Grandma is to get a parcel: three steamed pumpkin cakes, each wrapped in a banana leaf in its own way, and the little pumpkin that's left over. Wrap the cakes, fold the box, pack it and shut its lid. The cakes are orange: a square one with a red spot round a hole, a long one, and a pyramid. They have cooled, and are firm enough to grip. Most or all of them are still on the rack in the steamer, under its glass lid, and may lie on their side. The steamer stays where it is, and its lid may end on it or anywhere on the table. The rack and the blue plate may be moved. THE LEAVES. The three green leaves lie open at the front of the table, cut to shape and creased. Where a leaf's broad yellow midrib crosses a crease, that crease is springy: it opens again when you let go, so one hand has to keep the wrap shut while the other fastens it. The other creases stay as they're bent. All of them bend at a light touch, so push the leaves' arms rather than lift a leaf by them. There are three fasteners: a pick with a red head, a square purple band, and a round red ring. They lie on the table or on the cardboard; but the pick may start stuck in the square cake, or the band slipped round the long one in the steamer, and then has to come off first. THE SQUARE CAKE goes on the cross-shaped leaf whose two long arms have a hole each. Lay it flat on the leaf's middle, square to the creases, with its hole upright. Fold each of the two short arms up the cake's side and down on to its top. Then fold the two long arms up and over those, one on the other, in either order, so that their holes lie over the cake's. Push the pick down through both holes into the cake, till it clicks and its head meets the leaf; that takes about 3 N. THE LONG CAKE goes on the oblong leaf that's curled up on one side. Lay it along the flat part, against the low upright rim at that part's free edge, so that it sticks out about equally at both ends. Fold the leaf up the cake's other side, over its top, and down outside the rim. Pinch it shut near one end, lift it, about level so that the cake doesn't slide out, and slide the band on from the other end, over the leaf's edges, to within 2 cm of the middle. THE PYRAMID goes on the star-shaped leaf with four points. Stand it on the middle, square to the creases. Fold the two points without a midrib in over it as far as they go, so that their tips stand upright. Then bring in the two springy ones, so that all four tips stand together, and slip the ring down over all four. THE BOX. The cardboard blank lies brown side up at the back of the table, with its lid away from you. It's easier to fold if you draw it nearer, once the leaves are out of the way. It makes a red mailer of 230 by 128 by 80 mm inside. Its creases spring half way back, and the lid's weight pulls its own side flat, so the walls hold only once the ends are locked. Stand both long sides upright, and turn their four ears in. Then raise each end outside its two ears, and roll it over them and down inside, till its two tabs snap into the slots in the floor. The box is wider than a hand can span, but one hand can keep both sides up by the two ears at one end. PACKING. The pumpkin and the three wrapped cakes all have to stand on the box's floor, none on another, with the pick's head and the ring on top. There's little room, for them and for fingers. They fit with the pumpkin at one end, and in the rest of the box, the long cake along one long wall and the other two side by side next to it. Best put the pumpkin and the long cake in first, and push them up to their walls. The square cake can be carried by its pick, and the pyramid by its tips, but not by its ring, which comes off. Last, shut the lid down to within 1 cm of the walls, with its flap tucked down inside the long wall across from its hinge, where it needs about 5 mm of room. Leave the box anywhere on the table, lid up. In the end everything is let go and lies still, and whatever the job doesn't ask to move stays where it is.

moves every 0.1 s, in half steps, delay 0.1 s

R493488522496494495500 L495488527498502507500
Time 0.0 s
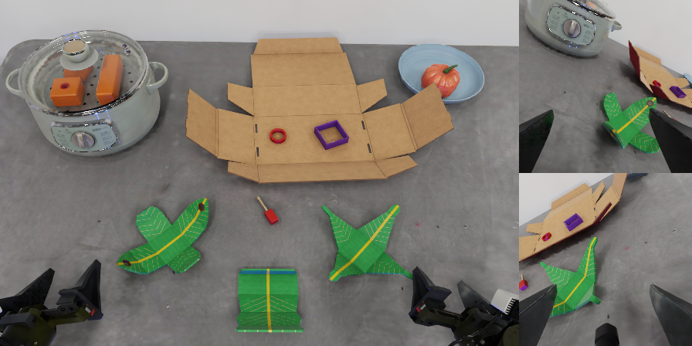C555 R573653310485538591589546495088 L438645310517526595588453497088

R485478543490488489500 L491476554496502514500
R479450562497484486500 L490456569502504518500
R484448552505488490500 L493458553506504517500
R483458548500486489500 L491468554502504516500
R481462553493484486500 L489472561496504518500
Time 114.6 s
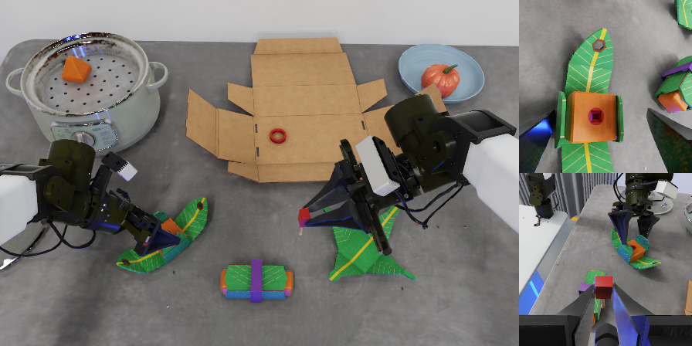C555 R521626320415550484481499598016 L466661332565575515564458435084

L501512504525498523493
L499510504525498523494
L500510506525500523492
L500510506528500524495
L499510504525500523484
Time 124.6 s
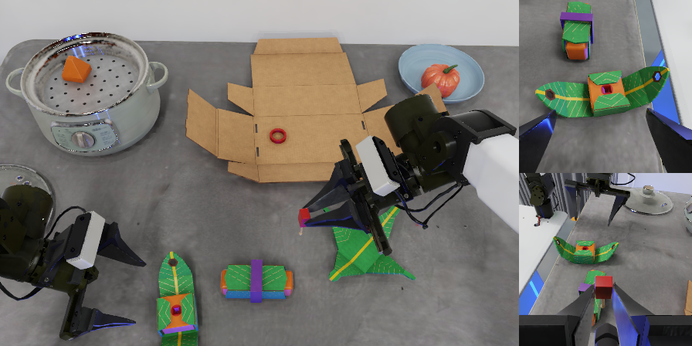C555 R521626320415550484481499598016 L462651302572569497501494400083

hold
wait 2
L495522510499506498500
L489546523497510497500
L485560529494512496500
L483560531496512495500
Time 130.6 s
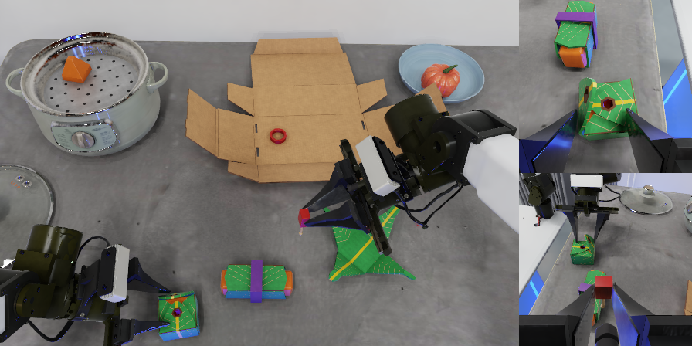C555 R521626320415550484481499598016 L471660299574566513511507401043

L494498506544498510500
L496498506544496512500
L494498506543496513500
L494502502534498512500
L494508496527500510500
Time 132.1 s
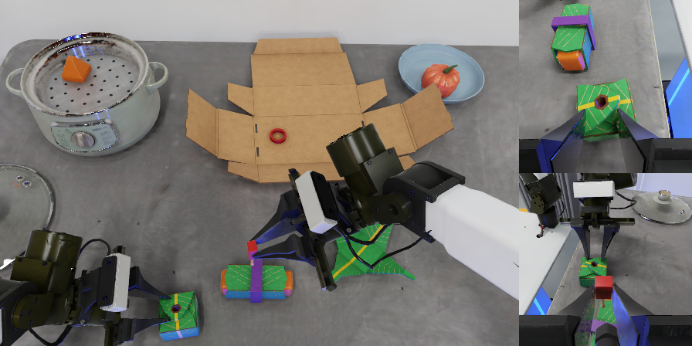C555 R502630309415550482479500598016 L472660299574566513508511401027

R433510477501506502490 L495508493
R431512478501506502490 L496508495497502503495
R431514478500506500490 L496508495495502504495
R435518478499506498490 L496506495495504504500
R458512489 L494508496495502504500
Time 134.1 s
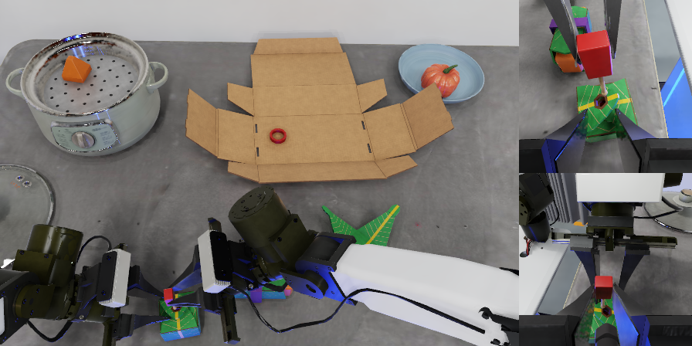C555 R475643298415550484481500598016 L472659298575565510506509401023

R498504505 L496508495
R498504505 L496508495
R498504505 L496510495
R498504505 L496510495
R497504503 L494508496
L494508496
L496508495
L496508495
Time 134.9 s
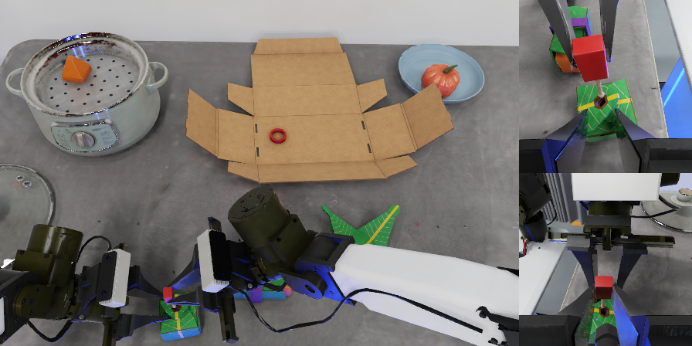C555 R475644298415550485482499598016 L472659298575565510506509401023

L496508495
L496508495
L496508495
L496508495
R501506502 L496508495
R502510506 L497506497
R502510506 L497504497
R501504504 L497504497
R503498501 L497506497
R503504501 L497504497
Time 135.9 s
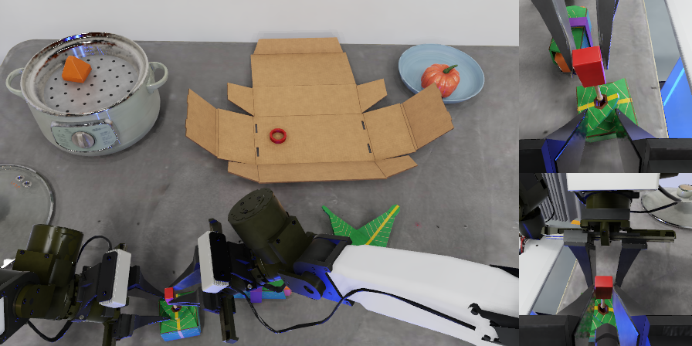C555 R475645299415551485483500598016 L472659298575566510505509401023

R501510502 L497504497
R501510502 L497504497
R501510502 L497504497
R501512502 L497506497
R500510500 L497504497
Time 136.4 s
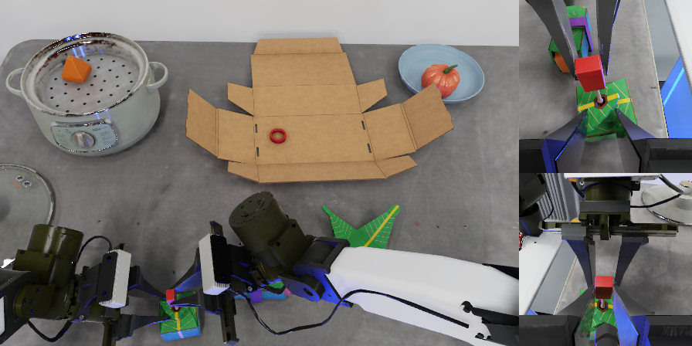C555 R475648299415551485483500598016 L472660298575566510505510401023

R500510500 L497504497
R500510500 L497504497
R500512500 L497504497
R501512502 L497504497
R501512502 L497504499
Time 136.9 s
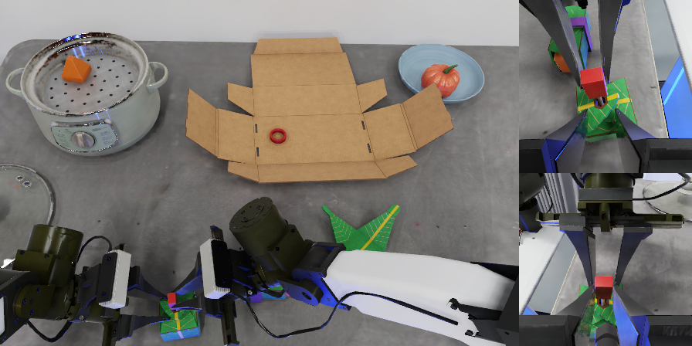C555 R475651299415551485483500598016 L472660298575566510505510401023

R501510502 L497504499
R501504502 L497504499
L499504498
L499504498
L497504499
L497504499
L497504499
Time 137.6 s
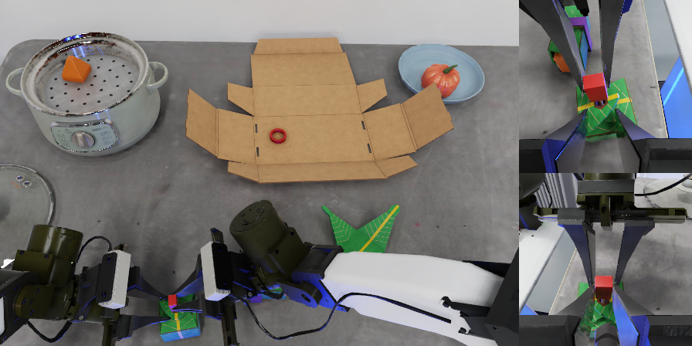C555 R475653299415550485482500598016 L472660298575566510505510401023

L499504498
L499504498
L489496498
L477488495
L461474492499500503510
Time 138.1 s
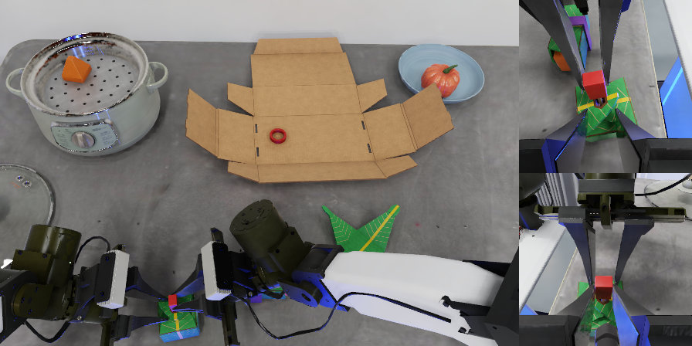C555 R475652299415550484482500598016 L470660297574567509506507400023

L456456496506502498511
R500510500 L457444498511504494518
R500516500 L463444498512506492513
R500518500 L473448501511506490506
R500514500 L487460505511506490500
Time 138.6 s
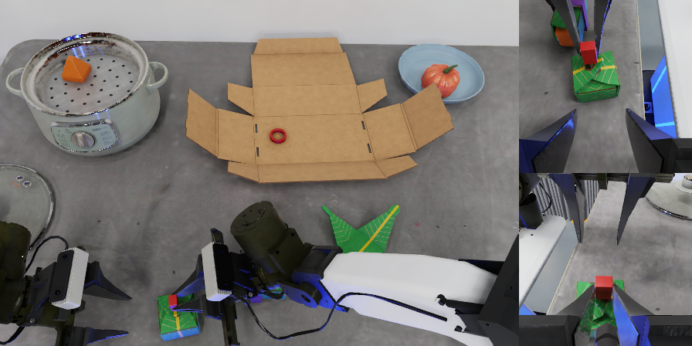C555 R475654299415550485482499598016 L458654294570571508508503400044

R500518500 L500474511511504490500
R500524500 L507480514512502492500
R503522501 L508482518512502492500
R503522501 L508482518512500492500
R500518500 L508482518512500492500
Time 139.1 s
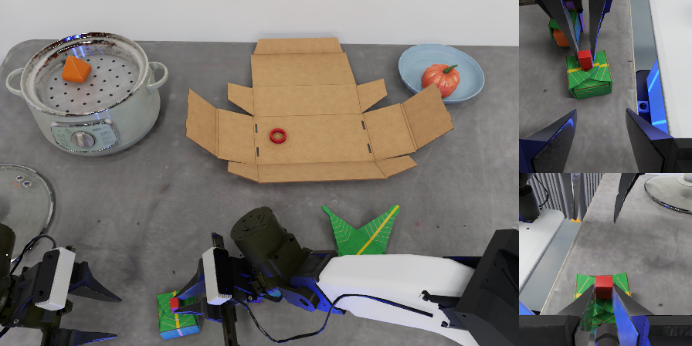C555 R475658299415550485482499598016 L456652293571570506506503400044

R502520499 L508482518512500492500
R501518497 L509482520512500492500
R504516499 L509480520512500492500
R506516498 L509482520512500492500
R506518498498502494490 L508482518512500492500
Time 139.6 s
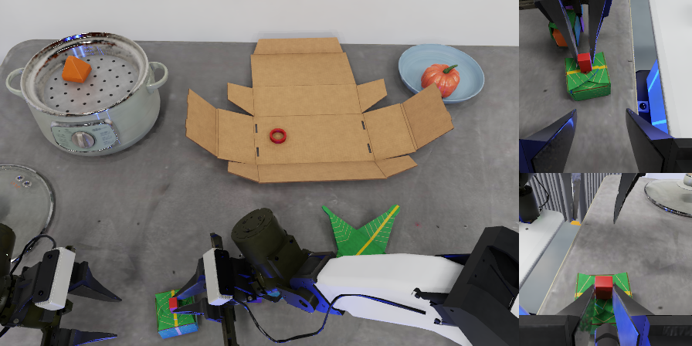C555 R474658300413547484481498598016 L456652293571570506506503400044

R506518498498502494490 L508482518512500492500
R506510498498502494490 L508482518512500492500
R506504498498502494490 L508482518512500492500
R508502497497502492490 L508482518512500492500
R506500498498502494490 L508482518512500492500
R505500496496502495520 L508482518512500492500
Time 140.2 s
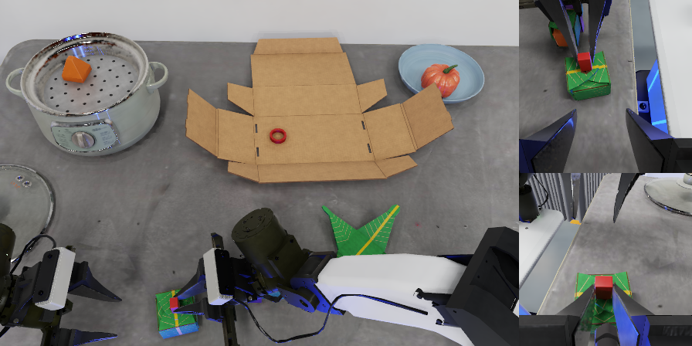C555 R474658300414548485482498598016 L456652293571570506506503400044

R503502497497500497520 L505486515511500494500
R502500495497500499515 L503492509508500497500
R499496496 L502496506
R499496496 L502498506
R499494496 L501498504
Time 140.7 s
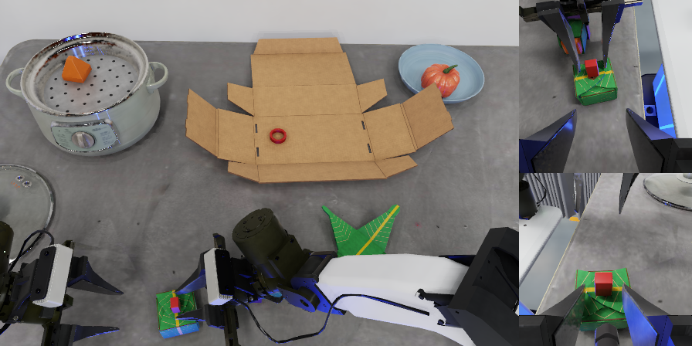C555 R475659300415550485483499598034 L456650295573568509506507400044

R499496496 L501498504
R499496496 L501498504
R499496496 L501498504
R499496496 L503498501
R499496496 L501498504
R499496496 L501498502
R499496496 L501498502
R499496496
R501496496
R499498498
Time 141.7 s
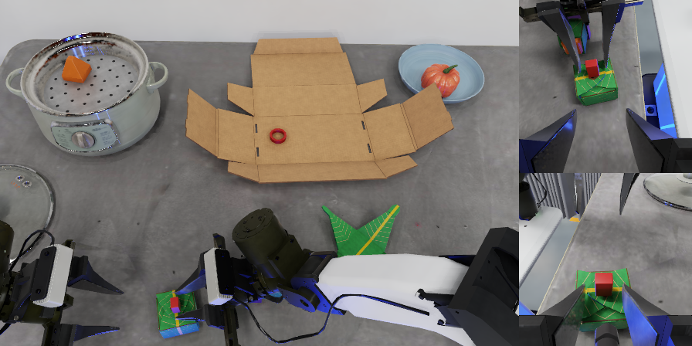C555 R475659300415550485483499598034 L456650295573568509506508400044

R499498498
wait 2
R515480501 L497486529498490501500
R530462502 L494474555496482501500
R540450505 L491470571495476504500
R527474503 L494482544494482502500
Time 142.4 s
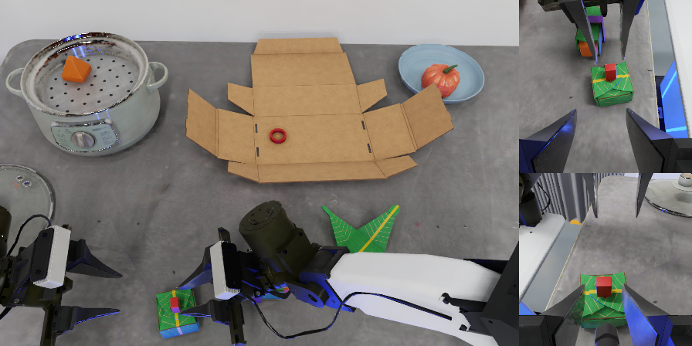C555 R478653300414549485483499599034 L456646302572568514512508401044

R539484503501504496500 L494484542493482505500
R558480507500510494500 L492480556491478505500
R569470514501512496500 L489474572494474506500
R546484509501508497500 L491486546496482506500
R547488507499508496500 L491486546495480504500
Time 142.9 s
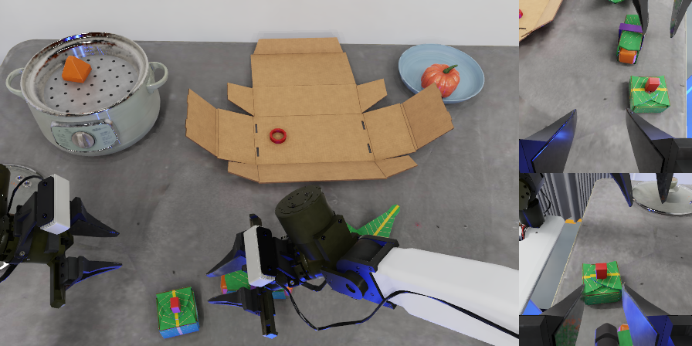C555 R489645302414550490489500599034 L455640315568570523528505404044

R560482507499510496500 L488480557493476505500
R572474511499512496500 L487472572496474506500
R546486505499506498500 L491484548496482506500
R546488505499508496500 L491486548496482506500
R560482507499510496500 L487480560496476506500
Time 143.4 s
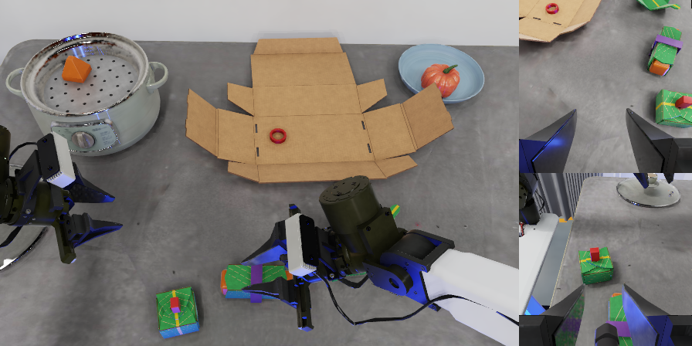C555 R501640304414551497497501600034 L453635327562572530542502409044

R571474509499512496500 L483474572496472506500
R546488503499506496500 L489486548495480504500
R547494501499506496500 L485492548495480504500
R563488504499510498500 L481488560496476506500
R574482506499512498500 L474484572496472508500
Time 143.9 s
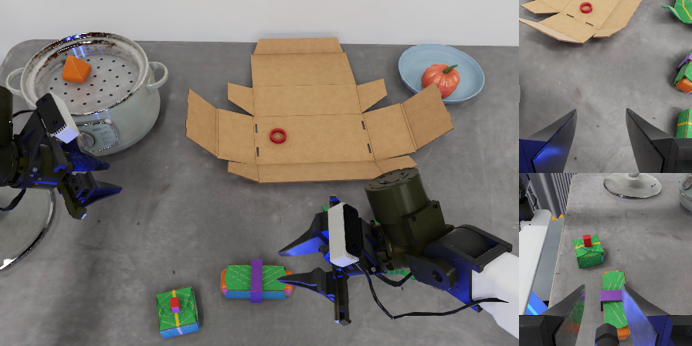C555 R514636307415553505506501600034 L450630340555575537556500417044

R547492501499506496500 L483492548498482505500
R546496499499510496506 L479496548501482502500
R558492503501518496506 L471494561502478499500
R569490503501522496500 L464492578506472500500
R544498499499514496500 L474496552504480501500
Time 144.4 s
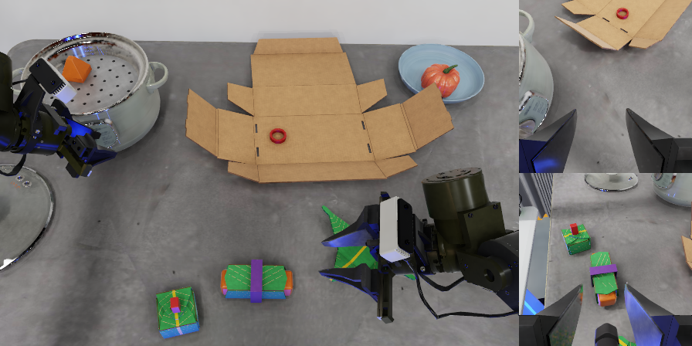C555 R528632308418555515519501598039 L445628354548575545569500427044

R544504499496514495507 L471500550506482500500
R560504502498520494507 L462500562506478500500
R572504500498524494500 L454502575508474499500
R545504497499516496500 L469502551506482500500
R544506497499514496506 L468502549506482500505
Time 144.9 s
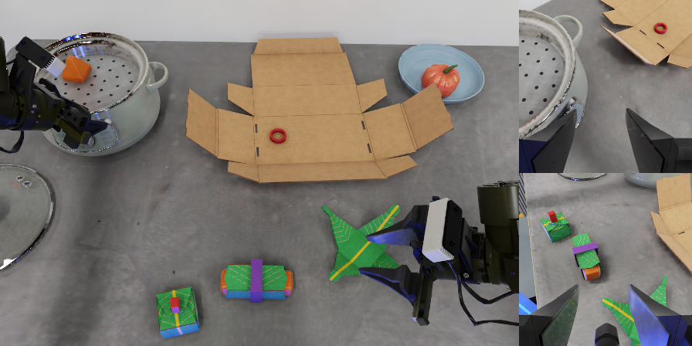C555 R543632309424558529536501593046 L437628367541572555580501440044

R559504500499520496506 L460502561506478500505
R570504499498524494500 L449506573508474499500
R543504496499514496500 L465506550506482500500
R543504496499512496507 L467504550506482500500
R557502499499518496507 L460502561508478499500
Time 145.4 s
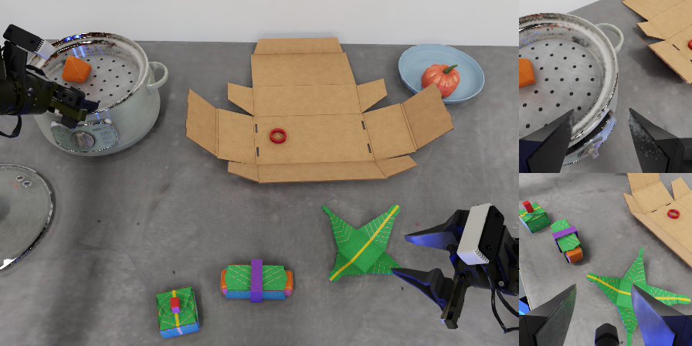C555 R554633310431560539550501587052 L431628378535570563587501450048

R568502500499522496500 L449506573508472499500
R542498498501514497500 L464506549504480501500
R542498498501514497507 L464504549506482500500
R558498501501518496507 L458504561508478499500
R564500501499520496500 L452508568508474499500
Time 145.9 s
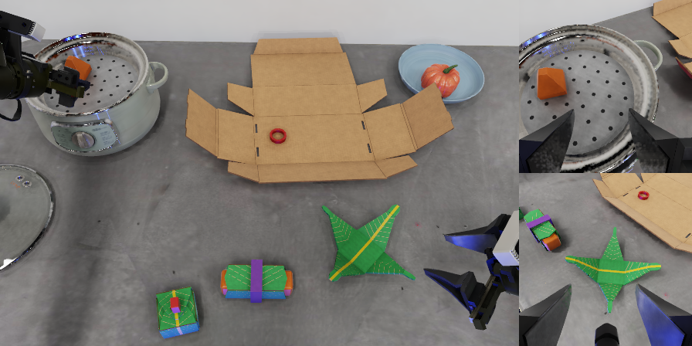C555 R568633310440563550564500577062 L423629390527566570593501463048

R542500498499512496500 L463508547504480501500
R516498497 L470504540504484501506
R501498497 L471502540506484500506
L470506536504484499500
L475506532504486501500
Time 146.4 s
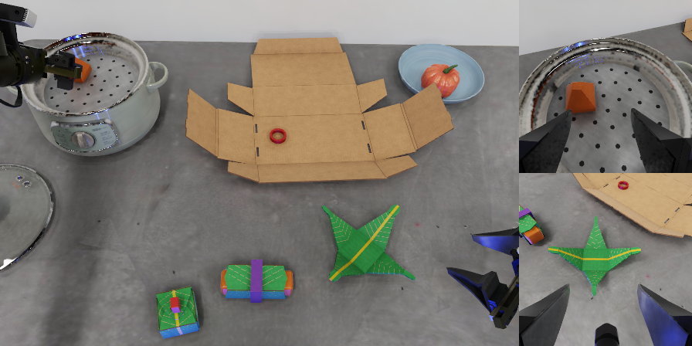C555 R575634310445564554570500572064 L416630400519563575597500475054

L478506527503488501500
L481506524503490501500
L481506519503492501500
L483508519503492501500
L483506519503490501500
